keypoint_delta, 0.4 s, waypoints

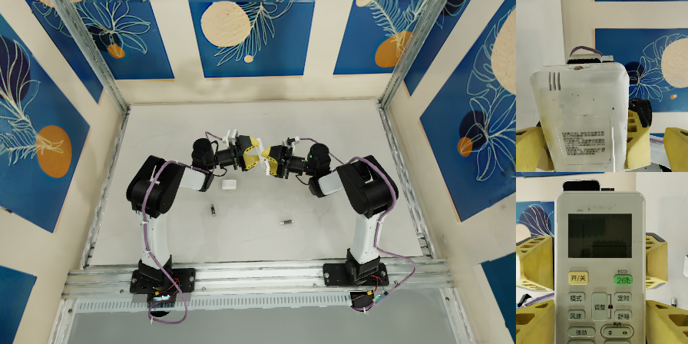R 16 803 532, -98 1 22, 1 100 -3, 54. L -10 792 559, 97 -2 24, -2 -100 -1, 79. Camera 956, -1 86 51, 100 1 0

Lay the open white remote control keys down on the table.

R500499499500542500500461503 L504508501500501510498510504
